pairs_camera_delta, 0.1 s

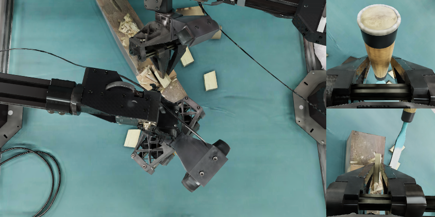R 3 -83 649, 1 79 61, -77 39 -50, 7. L 29 75 600, 24 36 90, -68 73 -11, 30. Camera 797, 1 -19 -98

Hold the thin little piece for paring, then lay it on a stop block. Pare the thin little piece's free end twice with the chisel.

R: position x=-6 y=-20 z=+7 rotation rx=-3.9 ry=-5.7 rz=+1.6 grip=-7 | L: position x=-25 y=+6 z=+19 rotation rx=+6.4 ry=-0.5 rz=+2.7 grip=-30
